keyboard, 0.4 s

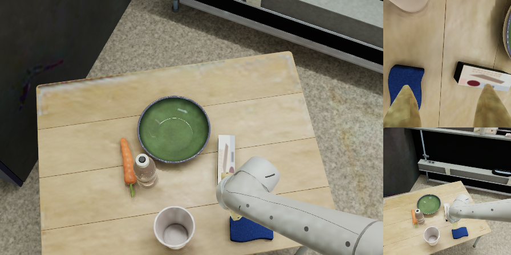R 95 1216 333, -8 97 21, -22 -23 95, 107. Camera 1317, 0 92 40, 100 0 0

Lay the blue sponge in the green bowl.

> d36 f13 s38 k6 e4 l2
